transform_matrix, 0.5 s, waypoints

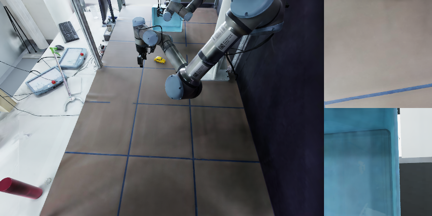R 401 -639 226, 1 -98 -21, -3 -21 98, 87. L 562 162 195, 0 0 -100, 19 98 0, 87. Camera 388 1143 1012, 2 -58 -81, -100 -4 0
right matrix: 0.999 -0.034 0.006 0.401 -0.001 -0.211 -0.978 -0.639 0.035 0.977 -0.210 0.226; gripper: 0.087
left matrix: -0.982 0.188 -0.003 0.562 0.188 0.982 0.003 0.162 0.004 0.002 -1.000 0.195; gripper: 0.087

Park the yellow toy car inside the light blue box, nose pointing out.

right matrix: 0.941 -0.269 0.205 0.424 -0.043 -0.695 -0.718 -0.396 0.336 0.667 -0.665 0.145
left matrix: -0.982 0.187 -0.002 0.562 0.187 0.982 0.002 0.161 0.002 0.001 -1.000 0.195
